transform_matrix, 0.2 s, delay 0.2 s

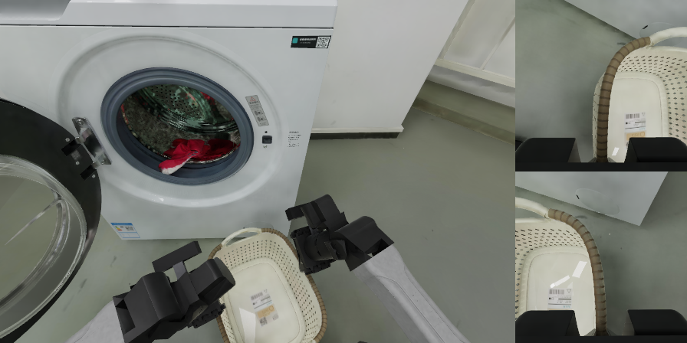R 202 -123 229, 34 26 -90, 36 -92 -13, 10. L 115 93 228, 45 -11 -89, 34 -90 28, 10. Camera -46 19 852, 69 -4 -73, -3 -100 2
right matrix: 0.870 0.362 0.336 0.202 0.283 -0.923 0.261 -0.123 0.405 -0.132 -0.905 0.229; gripper: 0.010
left matrix: 0.829 0.336 0.448 0.115 0.424 -0.899 -0.110 0.093 0.366 0.281 -0.888 0.228; gripper: 0.010

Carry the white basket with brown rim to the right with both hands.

right matrix: 0.881 0.324 0.344 0.214 0.250 -0.937 0.243 -0.167 0.401 -0.128 -0.907 0.228; gripper: 0.000
left matrix: 0.842 0.308 0.442 0.137 0.400 -0.907 -0.130 0.053 0.361 0.287 -0.887 0.230; gripper: 0.000
